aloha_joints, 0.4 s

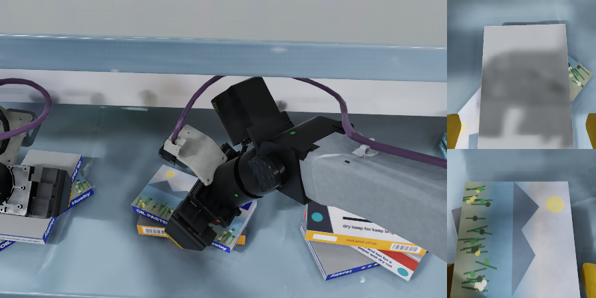R joints 37 89 65 -29 -19 -24, 289 51 37, 26 60 -76, 92 -40 0, 93. L joints 18 63 53 -45 11 19, 283 287 61, 60 -1 -80, -8 -100 -4, 93. Camera -112 -11 558, 70 4 -72, 5 -100 0
[0.306, 1.099, 0.921, -0.779, 0.192, 0.335, 1.00, 0.643, 1.548, 1.130, -0.511, -0.329, -0.411, 1.00]

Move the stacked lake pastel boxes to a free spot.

[0.306, 1.099, 0.921, -0.779, 0.192, 0.335, 1.00, 0.643, 1.548, 1.130, -0.511, -0.330, -0.410, 0.57]
